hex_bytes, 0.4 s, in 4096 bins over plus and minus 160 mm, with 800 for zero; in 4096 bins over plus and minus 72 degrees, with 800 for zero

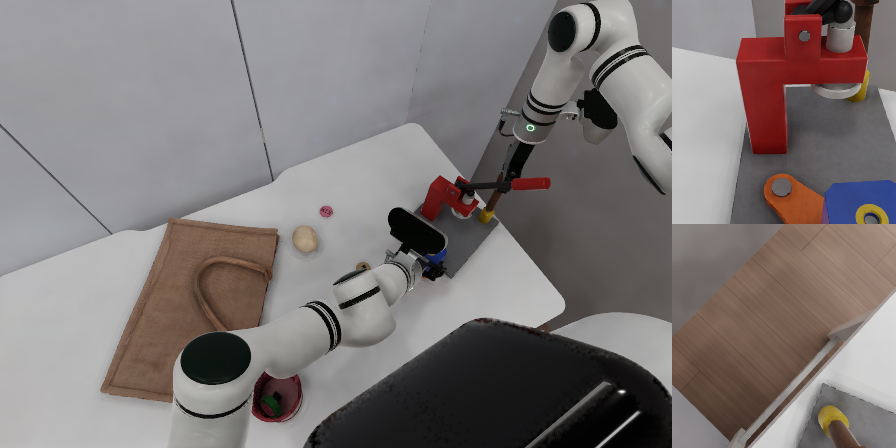R 341 624 468, 4 100 -3, -32 -1 -95, 26. L 180 701 336, 45 71 53, 76 0 -64, 59. Camera 776, 0 86 51, 100 0 0

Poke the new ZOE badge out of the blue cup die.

800800800800800800BC37FE80180A7FA801804524
